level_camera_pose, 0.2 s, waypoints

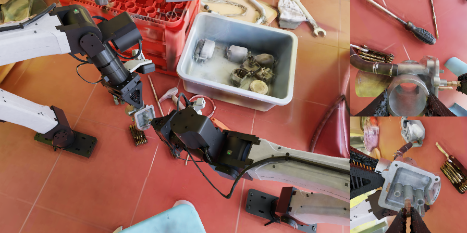R -48 551 230, -66 52 54, 41 85 -33, 7. L -106 552 291, 37 87 -33, 67 -50 -55, 33. Camera 728, 1 91 41, 100 -1 0
R488638308434552554541585467007 L473638323537587467567450445033

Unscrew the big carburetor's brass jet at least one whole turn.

R488638308434552555568572513000 L473638323537587467567450445000
